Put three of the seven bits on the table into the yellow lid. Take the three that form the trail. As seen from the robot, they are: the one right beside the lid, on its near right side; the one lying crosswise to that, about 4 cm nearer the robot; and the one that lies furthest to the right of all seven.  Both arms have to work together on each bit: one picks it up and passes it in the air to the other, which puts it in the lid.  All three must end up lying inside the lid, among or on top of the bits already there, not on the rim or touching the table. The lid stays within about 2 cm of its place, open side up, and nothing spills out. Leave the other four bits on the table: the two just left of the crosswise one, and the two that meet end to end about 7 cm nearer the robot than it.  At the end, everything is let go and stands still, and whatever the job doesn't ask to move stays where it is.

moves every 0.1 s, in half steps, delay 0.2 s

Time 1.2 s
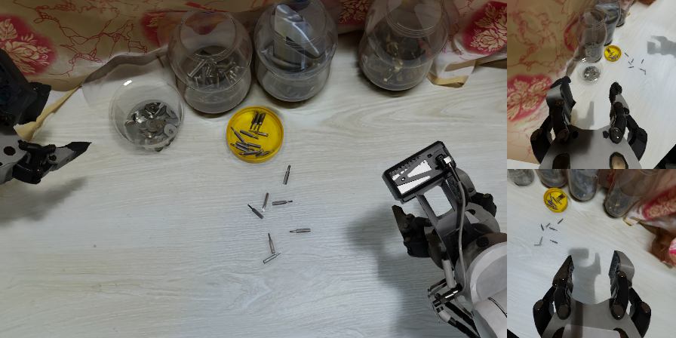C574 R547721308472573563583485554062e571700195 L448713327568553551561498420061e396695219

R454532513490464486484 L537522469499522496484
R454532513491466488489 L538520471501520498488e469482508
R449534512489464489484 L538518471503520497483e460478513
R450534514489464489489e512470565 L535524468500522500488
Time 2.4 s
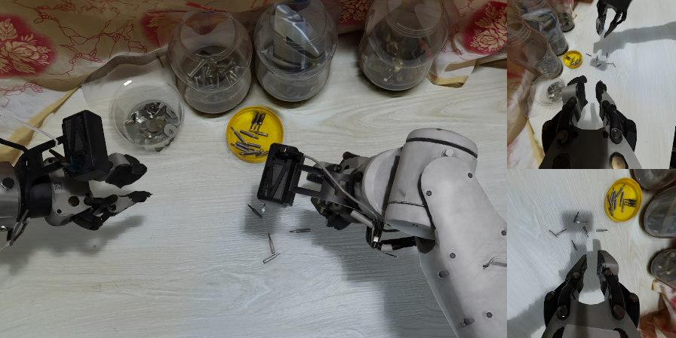C574 R521742313461590518521490597017e573685229 L469722311587546518521498402016e383688227

R483514507494480493500e510444551 L513508488502512499500
R491516505494478491500e517422562 L511506489501512498500e485482529
R505514509495482489500 L512506491499512498500e478474533
R508512506497488490500 L505510495501510502500
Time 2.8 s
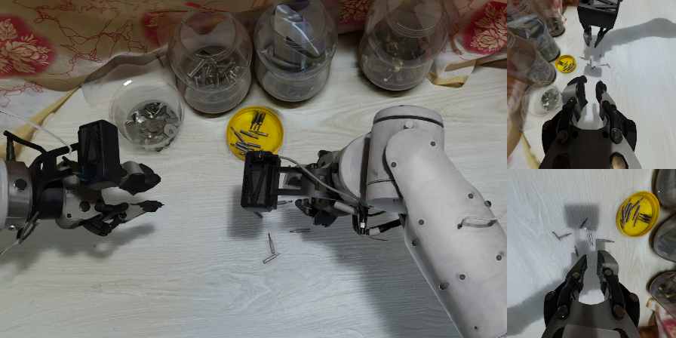C574 R515746314462592506504495600017e571677238 L473724308589544510512499401016e381685232

R499508502496486493500 L505506496502508499500
R494508502496484493500e484432548 L507504494500508500500e486480526
R502508508497484490500 L511504493499510498500e482474532
R508506506498490492500 L503504495500506500500
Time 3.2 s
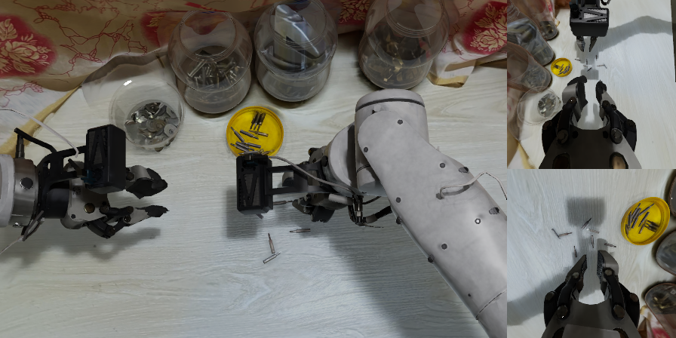C574 R514748314465594499494498600017e570666246 L474725307590544505506500400016e378682237

R505504505498494494500e483468521 L501506498501504502500
R501506502497492497500e479466520 L501502498e487480520
R501502504499494496500 Le486480518
R505500503 L497502497
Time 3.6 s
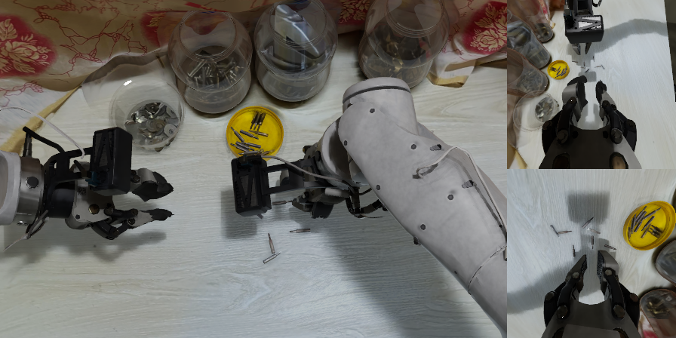C574 R514750314468595495487501599017e567658252 L475725306590543502502500400016e377679240

hold
hold
hold
hold
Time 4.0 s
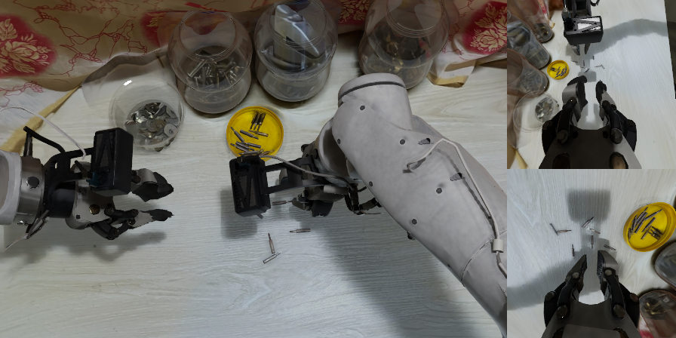C574 R515750315469595495486501599017e565656253 L475725306590544502502500400016e375677242

R494510500
R485518498
R482528495 Le489478520
R484532494 Le486472525
R491528496e479498508
R495524497e482492509
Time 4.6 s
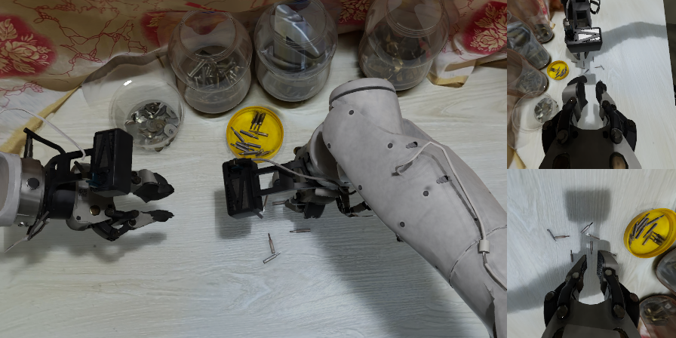C574 R512754315469595495487500599017e562658254 L475726306590544502502500400016e374675243

R504516501
R504512501 Le491478521
R500508500 Le491478521
R498506499
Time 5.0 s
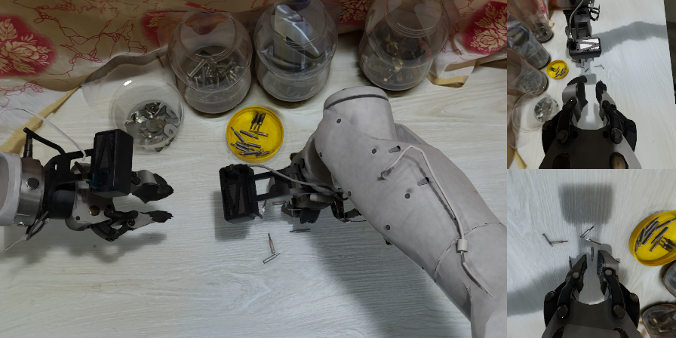C574 R511757314469595495487500599017e559658254 L475725306590544502502500400016e373673245

R499504498500500500483
R499504496500500500483
R499504496500500500493
R503504497
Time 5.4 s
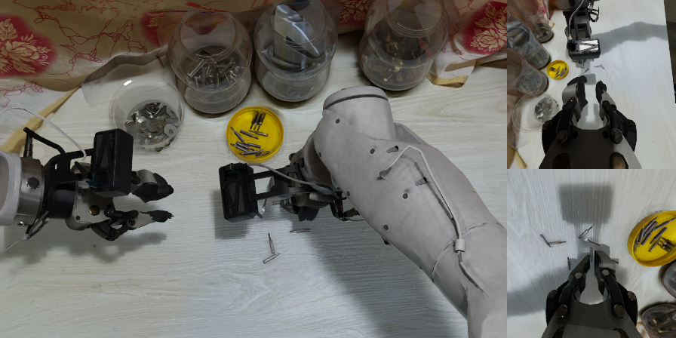C574 R511758315469595496487500599003e559658254 L475726306590544502502500400016e372671247

R503504497
R503504497
R503504497
R501504498e495494504
